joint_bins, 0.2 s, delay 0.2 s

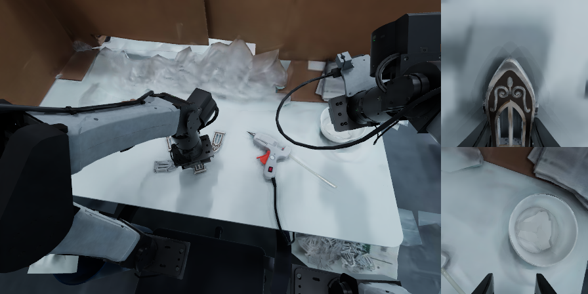R joints 9 83 69 -45 5 -13, 360 -191 168, 51 -1 -86, 30 -94 19, 31. L joints -18 96 53 -49 0 -44, 250 150 17, -2 1 -100, 44 -90 -1, 31. Camera 55 -1 556, 42 16 -89, 18 -98 -9

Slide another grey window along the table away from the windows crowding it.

128 128 128 128 128 128 83 128 128 128 128 129 128 127
